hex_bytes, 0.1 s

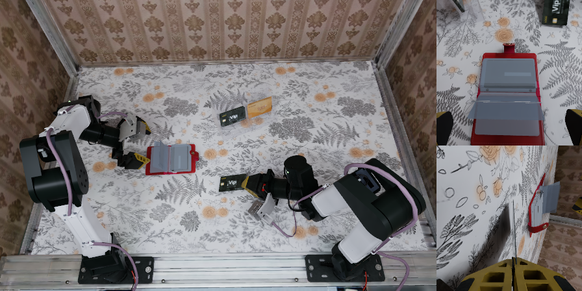R 53 904 390, -86 42 29, -40 -91 13, 0. L -244 843 494, 78 62 6, 8 1 -100, 93. Camera 947, -3 86 50, 100 3 0

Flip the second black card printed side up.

8087FB7FD800800800FFF80080080080080080000D
